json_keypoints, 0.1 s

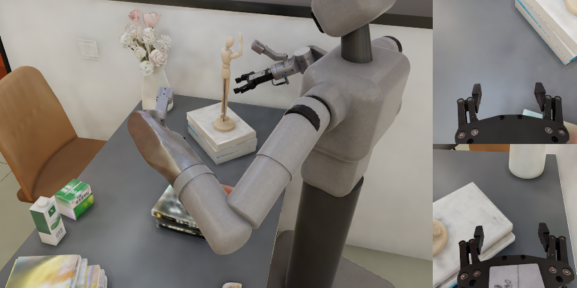R 459 -163 165, 77 48 -42, 53 -85 1, 70. L 425 247 164, 46 -58 -67, -81 -58 -5, 70. Camera -317 921 892, 50 -62 -60, -78 -63 0
{"right": {"points": [367.1, -221.1, 215.0, 435.5, -125.3, 164.4, 483.5, -201.2, 165.2]}, "left": {"points": [369.8, 317.1, 244.8, 388.5, 221.0, 162.1, 461.5, 273.2, 166.8]}}

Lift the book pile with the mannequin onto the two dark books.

{"right": {"points": [365.5, -221.8, 210.9, 433.4, -126.1, 159.6, 481.6, -201.8, 160.6]}, "left": {"points": [375.6, 309.5, 243.6, 390.6, 213.5, 160.0, 465.3, 263.1, 164.7]}}
